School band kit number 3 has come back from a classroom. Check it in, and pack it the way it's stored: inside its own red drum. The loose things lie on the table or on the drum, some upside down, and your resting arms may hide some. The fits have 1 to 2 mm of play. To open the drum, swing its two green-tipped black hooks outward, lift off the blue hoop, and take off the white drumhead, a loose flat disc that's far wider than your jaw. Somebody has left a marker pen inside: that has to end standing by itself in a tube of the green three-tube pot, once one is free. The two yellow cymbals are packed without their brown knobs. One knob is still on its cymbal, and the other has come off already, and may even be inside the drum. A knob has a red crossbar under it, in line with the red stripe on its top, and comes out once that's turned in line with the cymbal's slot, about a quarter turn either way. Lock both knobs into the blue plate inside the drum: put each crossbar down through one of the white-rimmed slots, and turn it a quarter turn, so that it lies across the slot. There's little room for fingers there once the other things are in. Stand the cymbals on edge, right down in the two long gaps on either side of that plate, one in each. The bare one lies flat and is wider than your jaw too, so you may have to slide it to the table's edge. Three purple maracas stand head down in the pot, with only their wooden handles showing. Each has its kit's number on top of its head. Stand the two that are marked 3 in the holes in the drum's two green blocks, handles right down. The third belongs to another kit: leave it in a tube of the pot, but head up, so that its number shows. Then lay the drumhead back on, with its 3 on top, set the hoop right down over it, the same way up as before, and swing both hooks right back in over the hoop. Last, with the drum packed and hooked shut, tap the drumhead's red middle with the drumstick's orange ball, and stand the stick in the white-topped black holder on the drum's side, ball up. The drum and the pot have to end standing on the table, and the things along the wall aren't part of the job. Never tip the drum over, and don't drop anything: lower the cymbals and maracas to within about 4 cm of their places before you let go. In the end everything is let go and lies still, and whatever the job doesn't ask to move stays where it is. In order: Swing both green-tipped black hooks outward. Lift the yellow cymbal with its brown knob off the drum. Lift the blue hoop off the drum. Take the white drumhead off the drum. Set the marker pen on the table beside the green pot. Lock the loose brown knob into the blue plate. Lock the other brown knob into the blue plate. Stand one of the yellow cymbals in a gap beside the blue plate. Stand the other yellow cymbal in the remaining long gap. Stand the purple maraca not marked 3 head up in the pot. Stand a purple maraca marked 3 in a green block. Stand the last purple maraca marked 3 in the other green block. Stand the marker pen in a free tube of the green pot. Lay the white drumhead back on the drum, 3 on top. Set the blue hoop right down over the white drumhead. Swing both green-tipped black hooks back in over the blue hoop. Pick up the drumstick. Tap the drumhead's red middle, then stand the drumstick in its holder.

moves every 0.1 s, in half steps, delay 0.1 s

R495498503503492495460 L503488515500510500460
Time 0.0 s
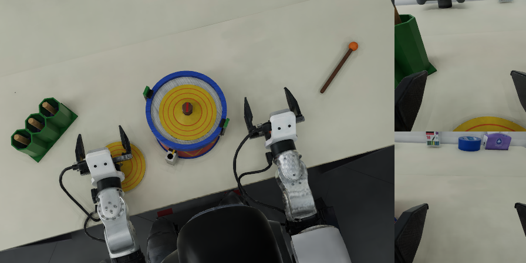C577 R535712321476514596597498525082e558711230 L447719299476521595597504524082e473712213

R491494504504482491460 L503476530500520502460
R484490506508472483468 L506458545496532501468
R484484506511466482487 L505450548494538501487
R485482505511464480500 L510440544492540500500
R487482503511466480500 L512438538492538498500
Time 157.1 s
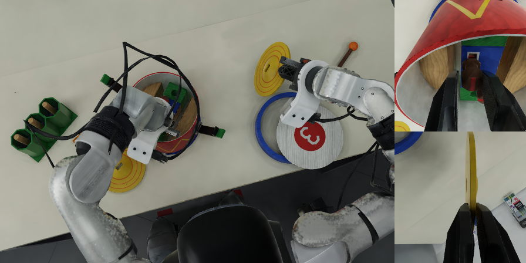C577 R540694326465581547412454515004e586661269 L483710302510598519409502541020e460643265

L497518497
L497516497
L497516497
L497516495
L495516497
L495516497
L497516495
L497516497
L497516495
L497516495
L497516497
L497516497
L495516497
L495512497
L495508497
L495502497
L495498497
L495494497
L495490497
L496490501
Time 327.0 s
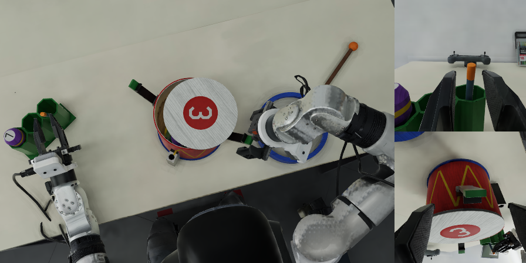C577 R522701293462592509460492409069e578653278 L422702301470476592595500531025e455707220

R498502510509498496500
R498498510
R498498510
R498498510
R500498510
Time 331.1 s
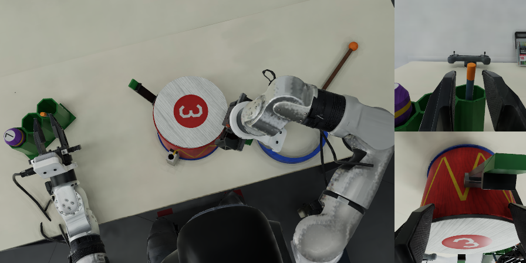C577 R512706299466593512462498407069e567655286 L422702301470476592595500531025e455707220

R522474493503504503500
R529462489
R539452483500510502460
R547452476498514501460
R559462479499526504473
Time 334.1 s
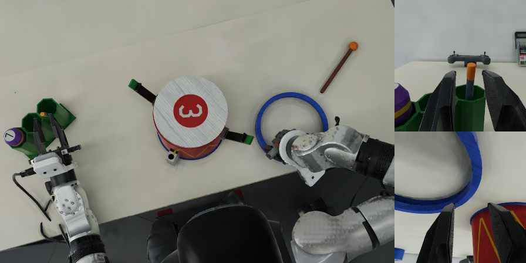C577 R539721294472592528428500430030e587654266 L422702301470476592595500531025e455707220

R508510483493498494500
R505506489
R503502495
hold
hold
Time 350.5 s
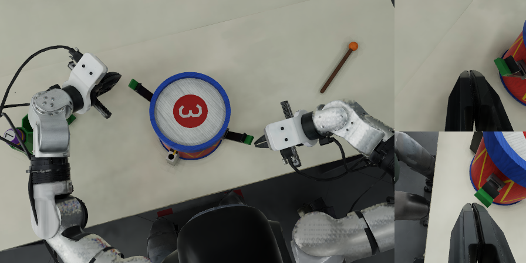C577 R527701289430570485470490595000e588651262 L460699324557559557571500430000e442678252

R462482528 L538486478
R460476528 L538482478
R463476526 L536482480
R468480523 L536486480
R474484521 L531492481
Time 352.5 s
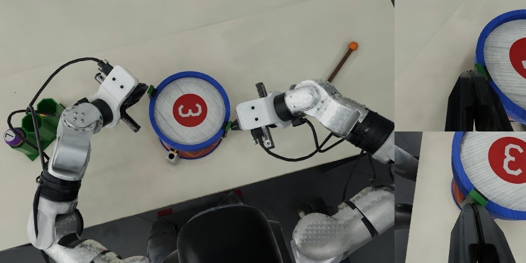C577 R516698297432572486471491595000e583654272 L474693317556559558572500431000e440679248

R496496499 L502502499
R496496499 L502502499
L502502499
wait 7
R507486496500500498500 L496488501
R516474494 L488476505
R538476495502494492520 L482466508
R559494496500488484520 L474462512
R581522507501484471514 L471476511501494502500
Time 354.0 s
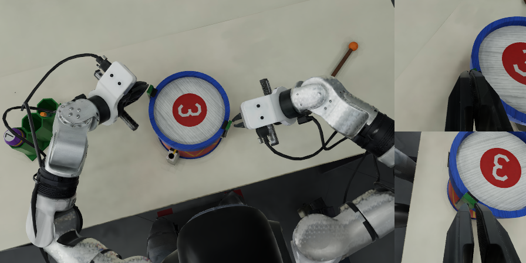C577 R518692297431571488469485594011e584652270 L474690317560558555570497428000e440677249

R588536519506482466500 L477488511501492502500
R572538515503488472500 L482496508503492505500
R577544514504488468500 L484494508505492505500
R583546516505484464500 L484494508505494505500
R569538512503488470500 L484494508503494505500
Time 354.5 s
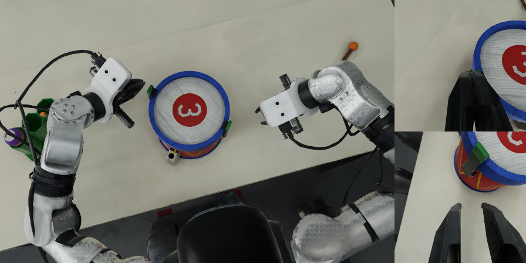C577 R530695302445582487455483588019e584652269 L473688317560558555570496428000e440675250

R570538515504488468500 L488496507503494503500
R576540516507486463500 L490496506
R587546525510484457500 L495498503
R586546527513484456500
R586548529515486456500
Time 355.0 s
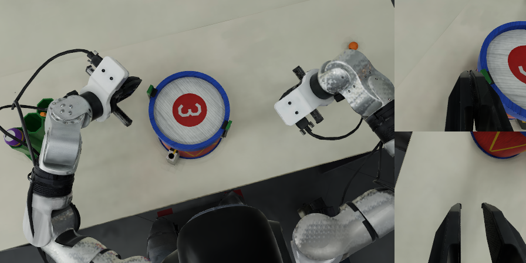C577 R543700308464593492440483578019e584653271 L472688318558558557572498430000e440675250

R585550531515488454500
R586554535517488455500
R585556539517490455500
R567544522508496467500
R564546524508498467500
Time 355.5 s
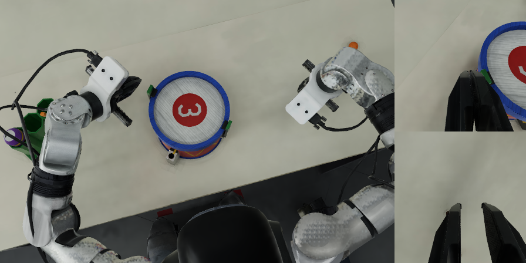C577 R555708317488599507426487566019e582655274 L472688318558558558572498430000e440675250

R567552528510498465500
R565550528510498467500
R567550528509500469500
R566550526509502471500
R564550524509502471500
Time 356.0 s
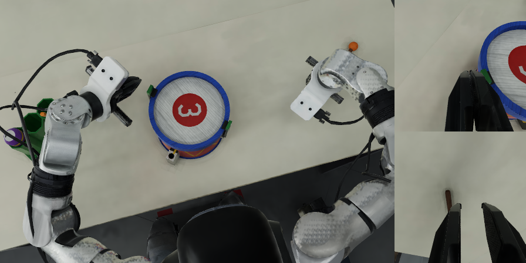C577 R563716325502598518421491561019e580658277 L472688318557558558572498430000e440675250

R559542518507504473500
R554536513504504476500
R551532510503506478500
R550526506501506480500
R545524503500506482500
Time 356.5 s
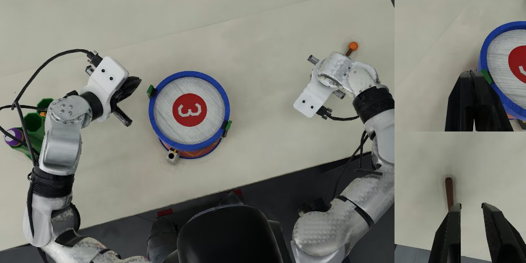C577 R568723331511596525418494557019e578661279 L472688318557558558572498430000e440675250

R543522500500506484500
R542522498500506484500
R542520498500506484500
R542520498500506484500
R540516495497506485500
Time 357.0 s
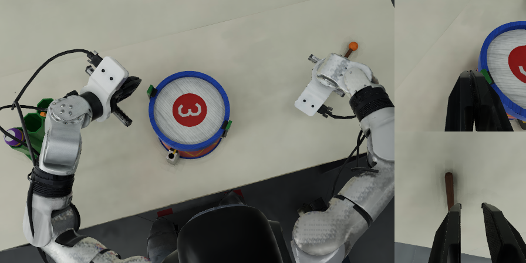C577 R570725333514595528417495556019e577663280 L472688318557558558572498430000e440675250

R537514492497508487500
R534510488495508488500
R532510487495506488500
R532510487497506489500
R531510489497506489500
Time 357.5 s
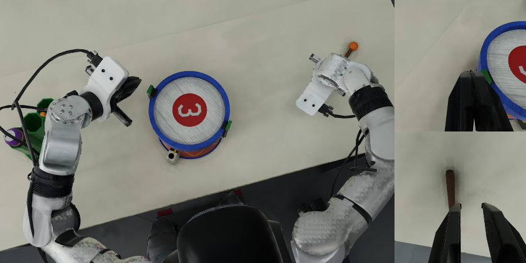C577 R571726334515595529418496557019e576663281 L472688318557558558572498430000e440675250

R525506492498506491500
R516504494498504493500
R509502496
R505502497
hold
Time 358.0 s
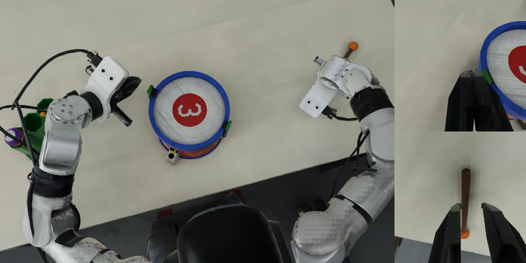C577 R574727333520594527419501559019e577663280 L472688318557558558572498430000e440675250

hold
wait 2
R505504505
R512512509
R518520512500502500500
R518524511
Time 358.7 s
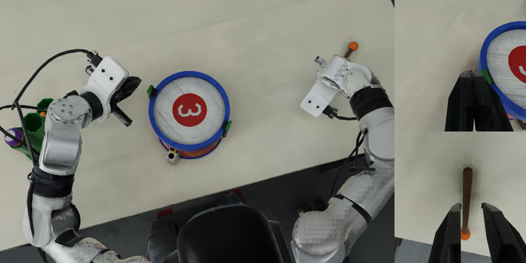C577 R575729334521594527419501559019e576664281 L472688318557558558572498430000e440675250

R514524510
R511524507
R507522504
R506520501
R504512501
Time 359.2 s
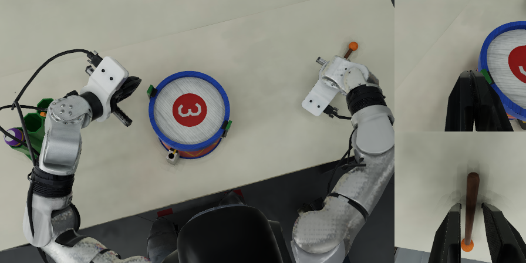C577 R577734335521594527420500559019e573668283 L472688318557558558572498430000e440675250

R502506500
R500506498
R501506496
R501506496496500499481
R499506496498500500481
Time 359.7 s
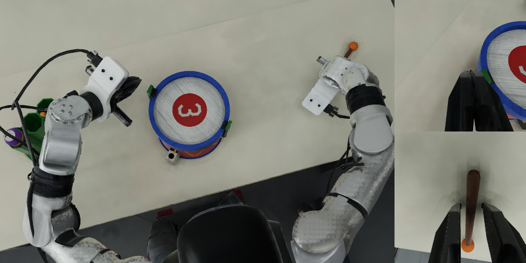C577 R577734336520594528420499560013e572668283 L472688318557558558572498430000e440675250

R504506493497502497492
R504506493496500499492
R504506493496500499492
R503496495
R503486495
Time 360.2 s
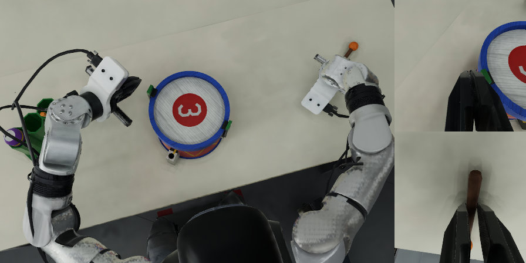C577 R577734336520594528420500560008e572668283 L472688318557558558572498430000e440675250

R503474495
R495462503
R489454510505500505493
R487452511505500505493
R487466511505500505493
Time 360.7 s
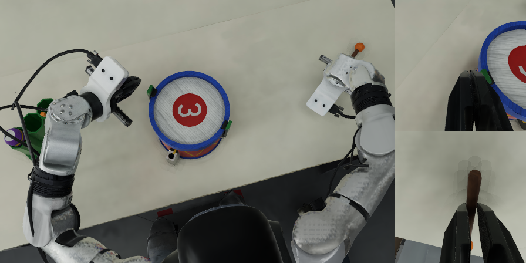C577 R580730334523594525420504560008e574666282 L472688318557558558572498430000e440675250

R485478511505500505493
R487486511505500505493
R487486511505500505493
R489486512505500505493
R490486514507500504493
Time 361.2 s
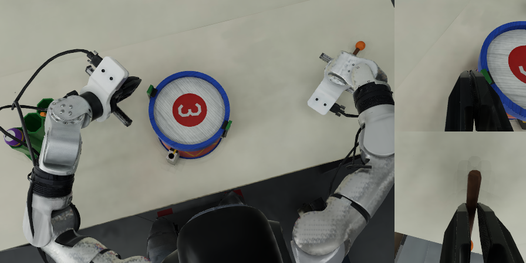C577 R579728334523594524420504559008e575664282 L472688318557558558572498430000e440675250

R493490511505502503493
R496494507
R497496503
hold
hold
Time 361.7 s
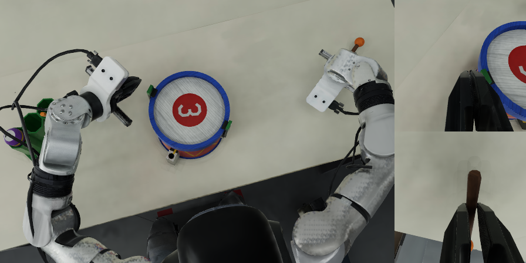C577 R578726335522594526420501560008e575664282 L472688318557558558572498430000e440675250

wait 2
R480492514508492502493 L518482504498504493528
R461484526516486504493 L536462511495508485528
R444474536524480504493 L551448518492510475520
R439468539528478503493 L555448519489510471500
R447472533524482502493 L543462517490508475500
R439464531528478503493 L547454519491508471500
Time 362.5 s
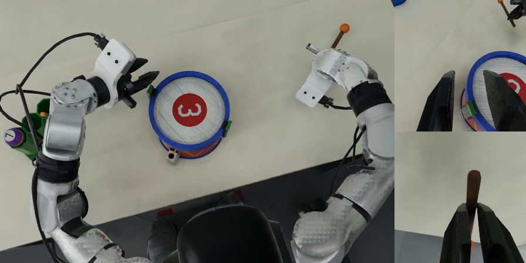C577 R568722341515590540414491551008e575662281 L479678322567551554567488427027e444671257

R431452531532476504493 L556438526494510466500
R420440526538470505493 L567418528495510460500
R414434523537470507493 L563410529498508458500
R414428514539470507493 L562404525499508461500
R413424510540468505493 L561402521500506465500
